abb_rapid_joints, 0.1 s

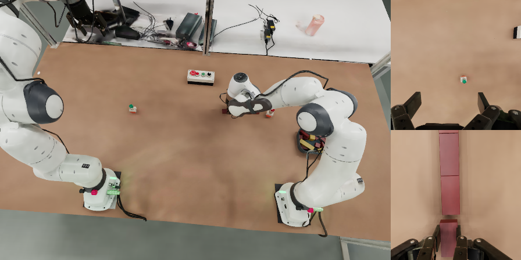R joints 19 35 16 -113 -16 146 132, 501 -169 16, 0 0 -100, -100 -8 0, 27. L joints -1 6 -1 -80 -3 86 1, 584 515 483, 0 -8 -100, -3 -100 8, 88. Camera -141 14 1178, 39 1 -92, 8 -100 2
T_ROB_R: MoveAbsJ [18.7,35.1,16.3,-112.5,-16.0,146.0,131.8], vmax, fine, tool0;
T_ROB_R: g_MoveTo 26.9;
T_ROB_L: MoveAbsJ [-1.1,6.3,-0.5,-80.1,-3.1,85.8,1.4], vmax, fine, tool0;
T_ROB_L: g_MoveTo 87.8;

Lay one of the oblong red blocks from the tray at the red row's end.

T_ROB_R: MoveAbsJ [18.0,34.1,16.4,-114.2,-15.9,146.7,131.5], vmax, fine, tool0;
T_ROB_R: g_MoveTo 0.2;
